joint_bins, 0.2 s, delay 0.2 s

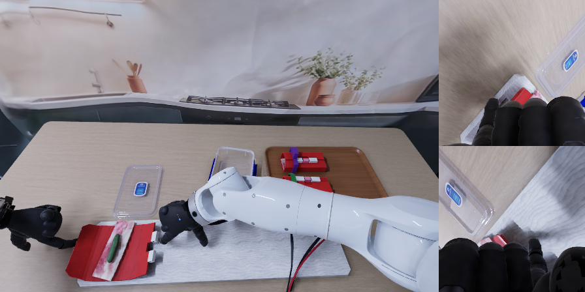R joints -35 -69 3 -82 -92 -36 -5, 389 92 44, 8 -14 -99, -7 -99 14, 91, tips -43 -95 208, -35 -213 200, -10 -146 111, 0 -145 100, 18 -139 91. L joints 31 -18 5 -62 118 -6 71, 378 449 54, 6 14 -99, 13 -98 -14, 93, tips -28 86 210, -17 204 208, -2 137 116, 12 137 103, 26 136 94. Camera 84 -9 698, 69 0 -72, -1 -100 0

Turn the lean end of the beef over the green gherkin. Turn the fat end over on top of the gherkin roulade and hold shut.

129 126 129 127 130 127 131 255 128 128 128 128 128 128 128 128 128 128 128 128 128 128 128 125 131 127 116 128 120 121 248 128 128 128 128 128 128 128 128 128 128 128 128 128 128 128
